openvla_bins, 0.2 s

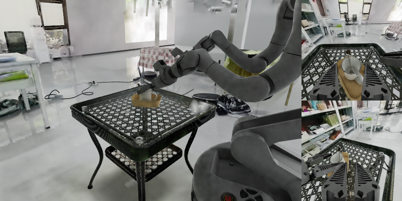R 58 -126 1192, -77 59 25, 16 -20 97, 31. L -25 -59 1121, -56 32 77, 73 -25 63, 107. Camera 441, 0 -93 -36

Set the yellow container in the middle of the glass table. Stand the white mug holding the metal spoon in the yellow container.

128 128 127 128 128 128 69 130 125 125 128 128 128 230
